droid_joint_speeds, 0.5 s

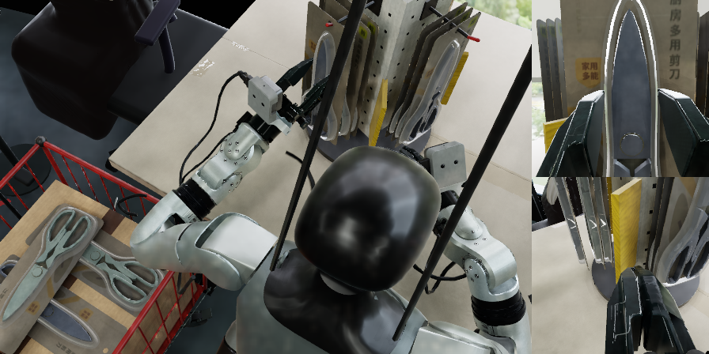R joints -38 -28 13 -41 58 59 -12, 295 21 174, 63 76 -18, 77 -64 -2, 0. L joints 0 50 7 -26 -52 -13 -1, 314 191 243, 85 -30 44, -34 -94 1, 37. Camera -213 -34 870, 44 27 -86, 52 -86 0

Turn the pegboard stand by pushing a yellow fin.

[0.00, 0.00, 0.00, 0.00, 0.00, 0.00, 0.00, 1.00, -0.13, -0.03, -0.08, 0.12, 0.02, 0.00, -0.05, 1.00]
